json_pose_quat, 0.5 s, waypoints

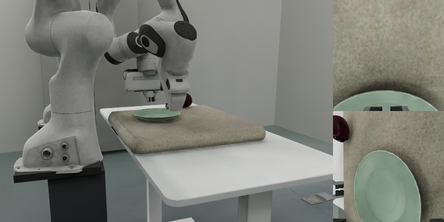R 305 -72 148, -2 66 -75, 3 -75 -66, 71. L 297 115 112, 2 -32 -95, 100 4 1, 7. Camera 18 -1091 302, 27 94 -19, 96 -27 -1
{"right": {"position": [0.305, -0.072, 0.148], "rotation": [0.352, -0.936, -0.016, 0.006], "gripper": 0.071}, "left": {"position": [0.297, 0.115, 0.112], "rotation": [0.118, 0.685, 0.711, -0.109], "gripper": 0.007}}

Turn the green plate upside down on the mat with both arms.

{"right": {"position": [0.304, -0.072, 0.150], "rotation": [0.355, -0.935, -0.016, 0.005], "gripper": 0.073}, "left": {"position": [0.294, 0.117, 0.077], "rotation": [0.113, 0.687, 0.710, -0.110], "gripper": 0.008}}
